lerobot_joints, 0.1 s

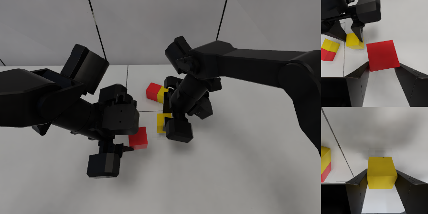R joints 28 132 101 -47 -21 120, 399 -20 57, 0 40 -91, -100 0 0, 36. L joints -29 98 62 -30 21 62, 310 64 124, 17 -50 -85, -98 3 -22, 38. Camera 73 -5 538, 62 0 -79, -2 -100 -1
{"right_j1.pos": 27.9, "right_j2.pos": 131.7, "right_j3.pos": 100.8, "right_j4.pos": -47.3, "right_j5.pos": -20.8, "right_j6.pos": 120.1, "right_grip.pos": 42, "left_j1.pos": -28.6, "left_j2.pos": 98.1, "left_j3.pos": 62.4, "left_j4.pos": -29.9, "left_j5.pos": 21.0, "left_j6.pos": 62.1, "left_grip.pos": 44}

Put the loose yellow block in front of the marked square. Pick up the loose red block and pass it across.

{"right_j1.pos": 27.8, "right_j2.pos": 132.5, "right_j3.pos": 100.6, "right_j4.pos": -46.2, "right_j5.pos": -21.0, "right_j6.pos": 120.1, "right_grip.pos": 0, "left_j1.pos": -28.6, "left_j2.pos": 98.0, "left_j3.pos": 62.4, "left_j4.pos": -29.9, "left_j5.pos": 21.0, "left_j6.pos": 62.1, "left_grip.pos": 0}
